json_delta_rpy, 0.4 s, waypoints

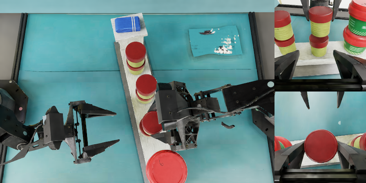R -69 -39 207, -8 66 -75, 99 12 0, 54. L -77 70 182, 16 -97 -21, -99 -16 0, 63. Camera -166 1 797, 29 1 -96, 0 -100 -1

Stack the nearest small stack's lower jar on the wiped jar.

{"right": {"position": {"x": 3.0, "y": 1.6, "z": 0.5}, "rotation": {"roll": 0.0, "pitch": -0.2, "yaw": -0.3}, "grip": 0.62}, "left": {"position": {"x": -1.6, "y": 0.1, "z": 1.9}, "rotation": {"roll": 0.0, "pitch": 0.1, "yaw": -0.3}, "grip": 1.00}}
